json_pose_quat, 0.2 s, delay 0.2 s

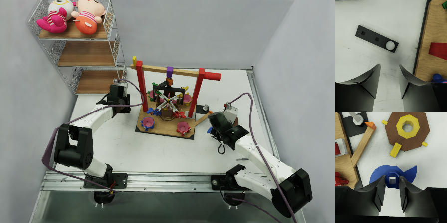R 234 -251 107, 65 -26 -72, -37 -93 0, 26. L 367 254 82, 63 -1 -78, 0 -100 1, 38. Camera -160 31 953, 51 -2 -86, 1 -100 3
{"right": {"position": [0.234, -0.251, 0.107], "rotation": [0.070, 0.910, -0.176, 0.369], "gripper": 0.026}, "left": {"position": [0.367, 0.254, 0.082], "rotation": [0.005, 0.943, 0.000, 0.334], "gripper": 0.038}}

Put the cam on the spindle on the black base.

{"right": {"position": [0.236, -0.250, 0.110], "rotation": [0.072, 0.910, -0.176, 0.369], "gripper": 0.000}, "left": {"rotation": [0.004, 0.943, 0.000, 0.334]}}
